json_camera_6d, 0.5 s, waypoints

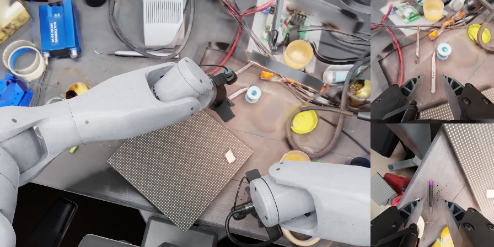R 160 187 821, 0 28 96, -31 -91 26, 32. L 94 -64 897, 42 -2 91, 55 80 -23, 37. Camera 875, 0 -28 -96
{"right": {"position": [0.160, 0.187, 0.821], "rotation": [-0.950, 0.299, -0.090, -0.312, -0.913, 0.261], "gripper": 0.032}, "left": {"position": [0.094, -0.064, 0.897], "rotation": [0.724, -0.596, -0.347, 0.549, 0.803, -0.232], "gripper": 0.037}}

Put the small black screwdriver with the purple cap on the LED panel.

{"right": {"position": [0.160, 0.190, 0.828], "rotation": [-0.950, 0.298, -0.093, -0.312, -0.913, 0.264], "gripper": 0.032}, "left": {"position": [0.098, -0.065, 0.902], "rotation": [0.726, -0.593, -0.348, 0.547, 0.805, -0.230], "gripper": 0.036}}
